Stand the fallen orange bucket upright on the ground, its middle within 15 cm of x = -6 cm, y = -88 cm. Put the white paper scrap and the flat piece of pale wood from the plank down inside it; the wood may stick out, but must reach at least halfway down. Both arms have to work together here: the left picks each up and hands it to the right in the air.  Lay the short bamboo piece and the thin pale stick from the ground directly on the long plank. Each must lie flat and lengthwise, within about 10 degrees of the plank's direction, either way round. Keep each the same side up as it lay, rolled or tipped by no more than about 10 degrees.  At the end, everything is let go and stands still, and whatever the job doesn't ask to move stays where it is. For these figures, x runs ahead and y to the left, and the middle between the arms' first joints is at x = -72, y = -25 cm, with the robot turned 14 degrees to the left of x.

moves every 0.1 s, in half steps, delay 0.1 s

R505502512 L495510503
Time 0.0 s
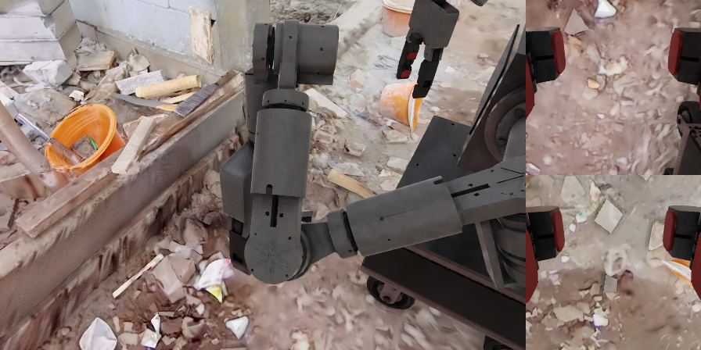C544 R635666539502600501483499599106e681596566 L502664367501600500556499583106e507601317

R511506523498500501500 L485518503501500502500
R525514551494502507500e606474513 L469542509507504504500e503504451
R537518577494502509500e644464508 L457564514510504502500e507512438
R551524597495504511500 L447582522512504503500
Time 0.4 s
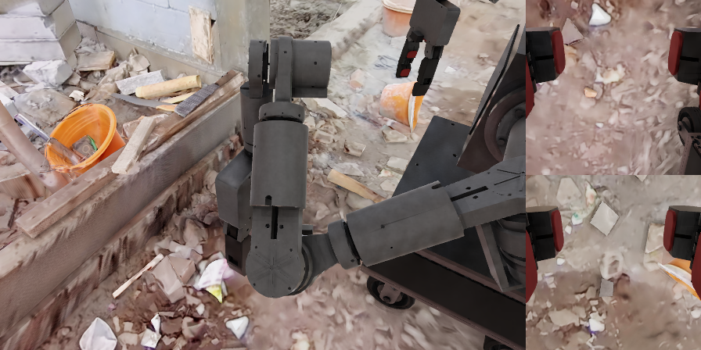C544 R639668549497600498483501599106e698591566 L498673370501600505558495581106e509605312

R557532604495504513500 L440596527513508505500
R564538608496506516500 L436600526515508506500
R567542605500506518500 L437600524515506506500
R575546598505506522500 L437602524513506505500
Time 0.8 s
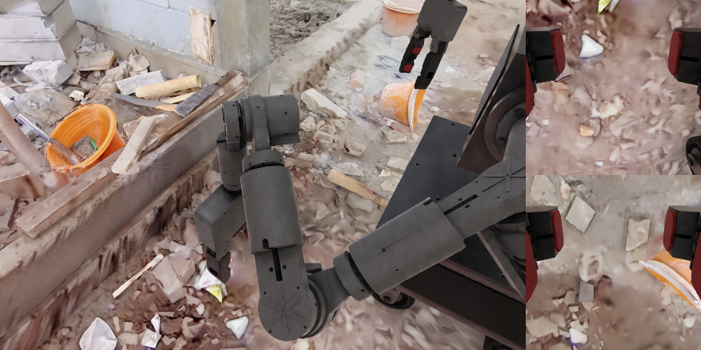C544 R651676571485599495485502599106e730577557 L486694377498599517564488576106e514615304

R576548596508508525500 L439602524513508505500
R581546591514510526500 L439600524513508505500
R586546587520510527500 L438598528515508506500
R589544583526512529500 L445586524513506505500
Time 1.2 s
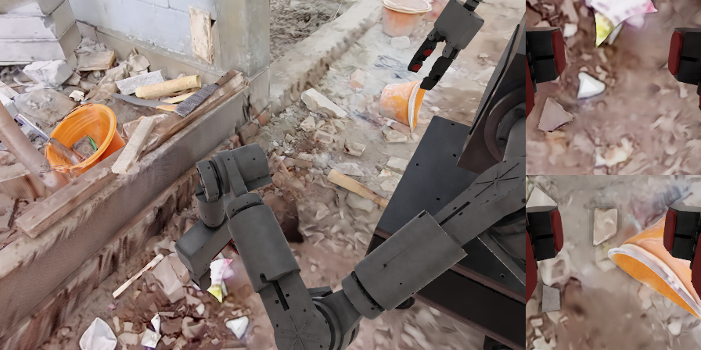C544 R665685587468595504489492599106e749565539 L475714383497596527569483571106e518622301

R589542581530514528500 L455574518509504504500
R591542575532516528500 L469548511505504503500
R591544573536518529500 L478528505503502503500
R587554566538518530500 L486512499
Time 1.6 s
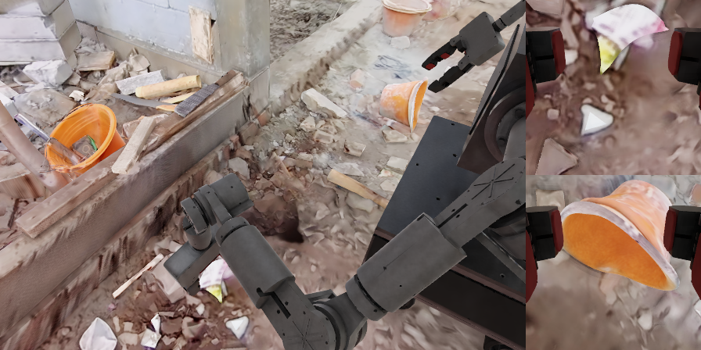C544 R688696607450580533506465594106e764579515 L466728388495594534572480567106e521627302

R585564558536518531500 L493502494
R571566546530514528500 L496498493
R552564533525510525500 L495498495
R530544522516508518500 L495498495
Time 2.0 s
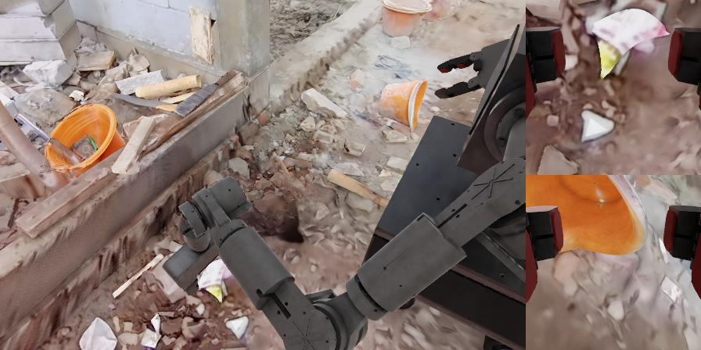C544 R706710617441559555523447582106e765612496 L466728388495594534572480567106e521628302

R516528512509504513500 L496498493
R505512503505500505500 L496498493
L496498493
L495498495
